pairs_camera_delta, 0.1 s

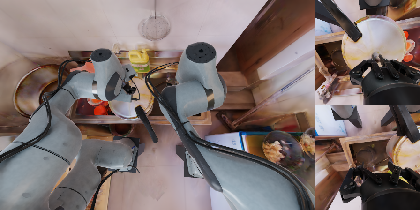R 114 -58 605, 3 20 98, -99 -12 6, 87. L -184 -70 708, 1 29 96, -98 -16 6, 25. Camera 911, -2 -28 -96

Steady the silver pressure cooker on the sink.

R: position x=+0 y=+0 z=+0 grip=+1 | L: position x=+0 y=-4 z=-15 grip=-25
